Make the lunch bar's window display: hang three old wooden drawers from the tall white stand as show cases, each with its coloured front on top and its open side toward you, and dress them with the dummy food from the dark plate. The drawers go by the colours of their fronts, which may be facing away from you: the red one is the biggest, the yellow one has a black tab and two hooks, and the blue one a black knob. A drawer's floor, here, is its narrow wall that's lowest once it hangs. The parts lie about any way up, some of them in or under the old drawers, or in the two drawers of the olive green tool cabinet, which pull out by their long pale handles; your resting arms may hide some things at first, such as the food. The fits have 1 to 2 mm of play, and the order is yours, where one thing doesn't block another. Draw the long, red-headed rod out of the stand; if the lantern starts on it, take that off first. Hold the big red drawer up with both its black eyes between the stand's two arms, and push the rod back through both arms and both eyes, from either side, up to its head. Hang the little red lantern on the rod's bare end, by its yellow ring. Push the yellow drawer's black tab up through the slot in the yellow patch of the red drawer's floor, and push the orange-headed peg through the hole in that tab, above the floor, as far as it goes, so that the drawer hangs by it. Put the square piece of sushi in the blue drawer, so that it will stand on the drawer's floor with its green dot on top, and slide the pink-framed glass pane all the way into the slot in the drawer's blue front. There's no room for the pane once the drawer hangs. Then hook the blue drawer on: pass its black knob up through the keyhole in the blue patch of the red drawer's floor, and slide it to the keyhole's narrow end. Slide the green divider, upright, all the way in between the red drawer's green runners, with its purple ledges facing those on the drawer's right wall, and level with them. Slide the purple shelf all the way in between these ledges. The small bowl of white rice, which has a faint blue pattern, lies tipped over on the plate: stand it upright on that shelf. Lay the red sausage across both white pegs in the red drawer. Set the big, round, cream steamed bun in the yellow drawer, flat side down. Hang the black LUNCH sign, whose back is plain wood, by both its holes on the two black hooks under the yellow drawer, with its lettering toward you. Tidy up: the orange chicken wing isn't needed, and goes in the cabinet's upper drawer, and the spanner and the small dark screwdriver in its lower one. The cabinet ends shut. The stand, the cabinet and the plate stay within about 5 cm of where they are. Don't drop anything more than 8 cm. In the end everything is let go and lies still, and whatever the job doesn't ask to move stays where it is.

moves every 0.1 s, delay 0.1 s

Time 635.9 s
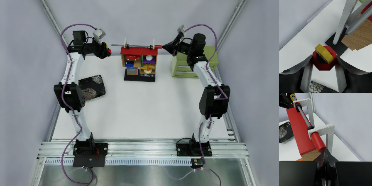C559 R536656420413502549549499587000 L455674427567542561567501425041

R496500499 L512488498
R496500499 L509487499
R496500499 L507487500
R496500499 L504487500503499501490
R496500499 L502487501503498501490
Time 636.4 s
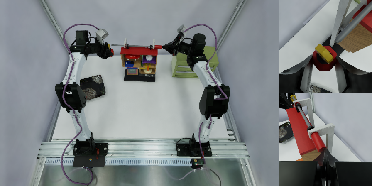C559 R536656420413502549549499587000 L459673427569542559565500424041

R496500499 L501487501503498501490
R496500499 L501487501503498501490
R496500499 L500487501503498501490
R496500499 L500487501503498501490
R496500499 L500487501503498501490
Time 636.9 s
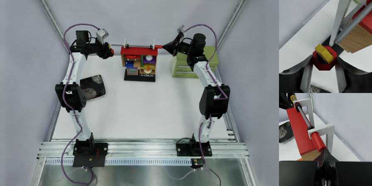C559 R536656420413502549549499587000 L459673427569542559565500424041

R496500499 L500487501503499501490
R496500499 L500489500503499501490
R496500499 L500492499
R496500499 L500498498
R496500499 L500498498
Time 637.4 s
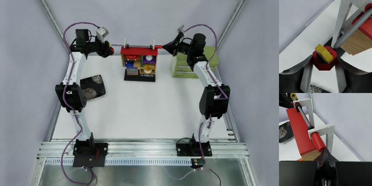C559 R536656420413502549549499587000 L459671428568541561566502425041

R496500499 L500498498
R496500499 L500498498
R496500499 L500498498
R496500499 L500498498
R496500499 L500498498
R496500499 L500498498
R496500499 L500498498
R496500499 L500499498
R496500499
R496500499
R496500499 L500502499
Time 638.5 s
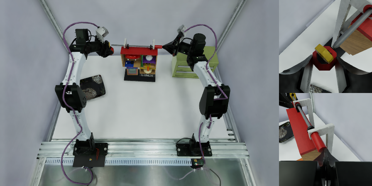C559 R536656420413502549549499587000 L459670427567541561566503425041

R496500499 L500503500
R496500499 L500503500
R497500499 L500503500
R498500499 L501503500
L503503499
R499500499 L504503498
L506502498498500500490
L507501498
L507499499
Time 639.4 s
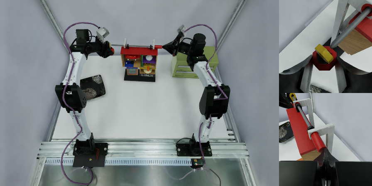C559 R536656420413502549549499587000 L460671426568542560566502425041

L506499500
L505498501
L505498501
L505498501
L505498502
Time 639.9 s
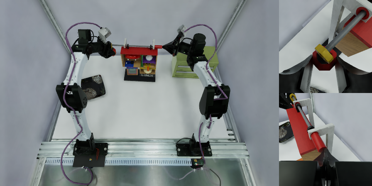C559 R536656420413502549549499587000 L463671426568542559565501424041

L506498502
L506498502
L507498502
L507498502
L508498502
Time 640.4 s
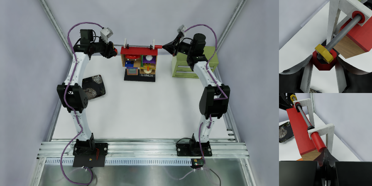C559 R536656420413502549549499587000 L466671426568543559565500424041

L509498502
L508498503
L508499503
L506499503
L505499503
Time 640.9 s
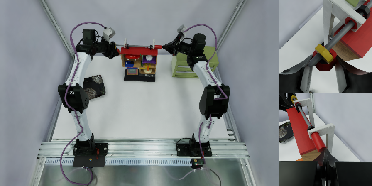C559 R536656420413502549549499587000 L469671425568543559565500424041

L502499503
L501499503
L500499503
L500499503
L500499503
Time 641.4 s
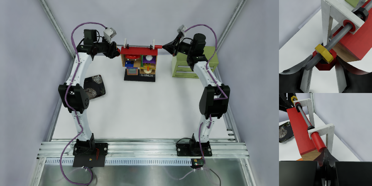C559 R536656420413502549549499587000 L470671425568543559565501424041

L500499503
L500498502
L500498502
L500498501
hold
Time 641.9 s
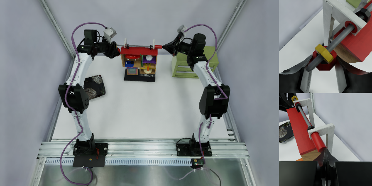C559 R536656420413502549549499587000 L470671426567543560566501425041

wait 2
L499500500
L497500501
L497500501500500499514
L497500501500500499512
L498500501500500499512
L497501500
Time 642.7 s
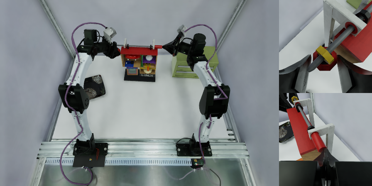C559 R536656420413502549549499587000 L470671426567542561566502425052

L497502500
L498503499
L500502499
L500502499
hold
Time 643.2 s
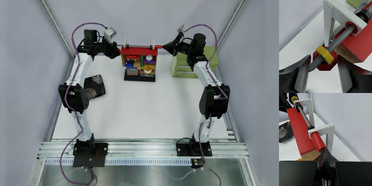C559 R536656420413502549549499587000 L470671426567542561566502425052

hold
hold
hold
hold
R502500498 L499500499
R506500497501499501500 L497500498
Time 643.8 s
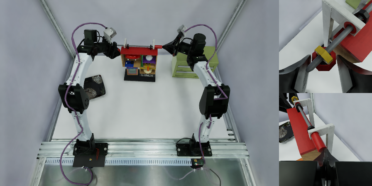C559 R536656420413502549549499587000 L470671426568542560566501425052

R515500494501499500514 L494500496
R525500490501498500509 L491500493
R534502481499500500540 L489499492
R542504473498502500536 L489497492
R544502475498506500530 L491496494
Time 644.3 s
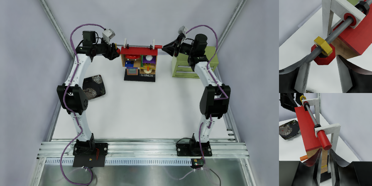C559 R537657416409501541541497591029 L468672423568543560566499425052

R549493473500508500540 L491497494503501501500
R548491471501508500540 L490499493503501501500
R544496472499508500535 L490500494502501502500
R547500472498509501510 L485499489503502502500
R548502472498510501500 L481499485503502502500
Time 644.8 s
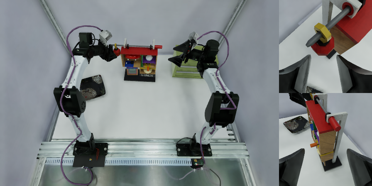C559 R549656404408501539539496592088 L465671420568542560567499425052

R542505477497510501500 L482501484
R536503484497510501500 L478499479502502501517
R530502490497510501500 L476500474502502501517
R526505494496510501500 L479504474500503501512
R523507498495510501500 L476503472500502502521
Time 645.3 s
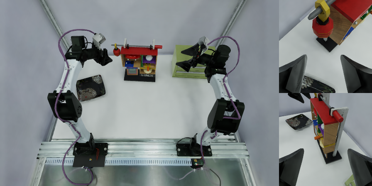C559 R557655396408501540540494592090 L456670413568541561567500425069

R522506501495511501500 L477503471500503502521
R520507503495511501500 L479509469498503501515
R519506503495511501500 L480509471498503501500
R519506503495511501500 L484508475498503501500
R519506503495511501500 L487509479497503501500
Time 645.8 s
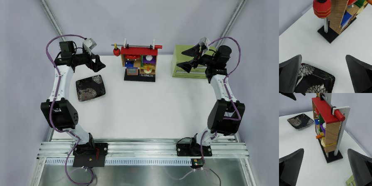C559 R558655395408501539539495592090 L447669403567540562567503426089

R517506503496510501500 L490509482497503500500
R511505504498508501500 L492510485497502500500
R506505505499505501500 L494511486496502500500
R502503505 L497509490497502500500
R501500503 L496508491497502500500
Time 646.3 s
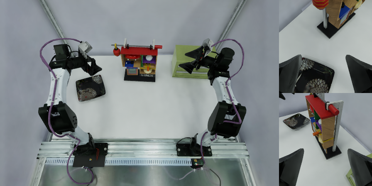C559 R562657395412502547547499588090 L442669398567540562567503425089

R501498502 L495508492497501500500
L493509491497501500500
L494508491497500500500
L496508493496501499500
L499508494496501499500
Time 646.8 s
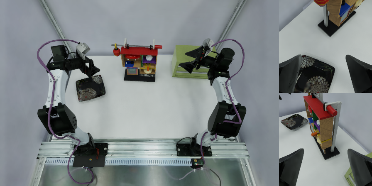C559 R563656396412501548548497588090 L440669396567540563567504426089

R500502500 L500508496496502499500
R499502500 L501508497497502500500
R499503500 L501508497497502500500
R499503500 L500508498497501500500
R499503500 L500507498497501499500
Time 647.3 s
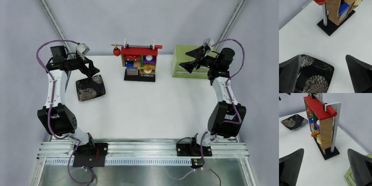C559 R563656396412501548548498588090 L440669395567541562567503426089

R499502500 L500506499
R499502500 L500505500
L500505501
L500504502
L500504502
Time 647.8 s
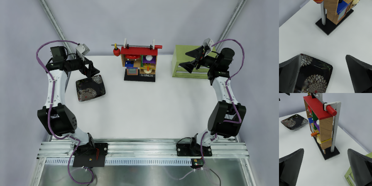C559 R563656396412501548548498588090 L440670394568541561566502425089

L500504502
L500504502
L500503502
hold
hold
hold
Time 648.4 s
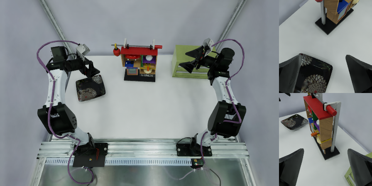C559 R563656396412501548548498588090 L440671394568542560566501425089

hold
hold
hold
hold
hold
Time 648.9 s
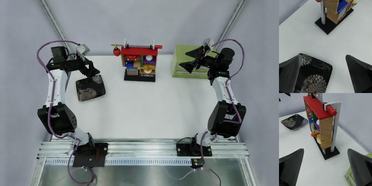C559 R563656396412501548548498588090 L440671394568542560566501425089

hold
hold
hold
hold
hold
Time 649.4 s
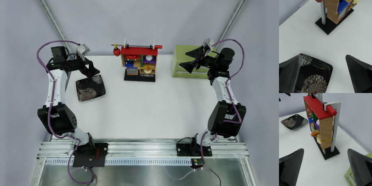C559 R563656396412501548548498588090 L440671394568542561566501425089

done
